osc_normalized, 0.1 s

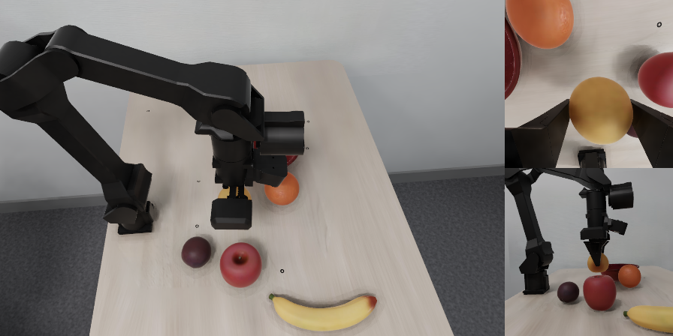R 204 -21 96, 1 1 -100, -11 -99 -1, 54. Camera 206 -353 633, 5 59 -80, 100 -9 0

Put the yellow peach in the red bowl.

[0.022, 0.018, 0.016, 0.000, 0.000, 0.020, -0.10]
